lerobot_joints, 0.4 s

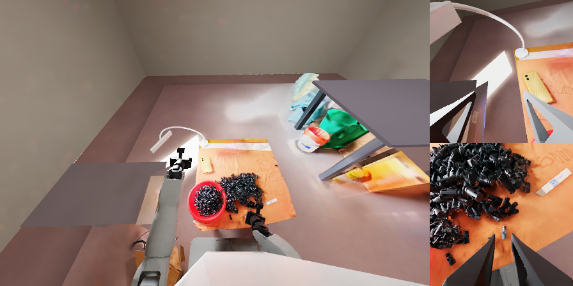R joints 25 -27 30 105 -57 -15 -50, 300 -176 49, 50 -11 -86, -32 -95 -6, 29. L joints -5 8 0 -98 -1 39 -1, 607 289 224, 81 9 -58, 1 -99 -15, 89. Torso joints -345. Base. Camera 160 60 938, 64 1 -77, 0 -100 0
{"right_j1.pos": 25.3, "right_j2.pos": -27.1, "right_j3.pos": 30.0, "right_j4.pos": 104.8, "right_j5.pos": -56.5, "right_j6.pos": -15.4, "right_j7.pos": -49.7, "right_grip.pos": 32, "left_j1.pos": -4.9, "left_j2.pos": 7.8, "left_j3.pos": 0.4, "left_j4.pos": -97.9, "left_j5.pos": -0.6, "left_j6.pos": 39.2, "left_j7.pos": -0.8, "left_grip.pos": 99, "t1.pos": -345.0, "forward.pos": 0.0, "left.pos": 0.0, "turn_left.pos": 0.0}

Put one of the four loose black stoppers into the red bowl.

{"right_j1.pos": 25.3, "right_j2.pos": -26.1, "right_j3.pos": 29.7, "right_j4.pos": 101.6, "right_j5.pos": -54.8, "right_j6.pos": -15.4, "right_j7.pos": -46.7, "right_grip.pos": 32, "left_j1.pos": -4.9, "left_j2.pos": 7.8, "left_j3.pos": 0.4, "left_j4.pos": -97.9, "left_j5.pos": -0.6, "left_j6.pos": 39.2, "left_j7.pos": -0.8, "left_grip.pos": 99, "t1.pos": -345.0, "forward.pos": 0.0, "left.pos": 0.0, "turn_left.pos": 0.0}
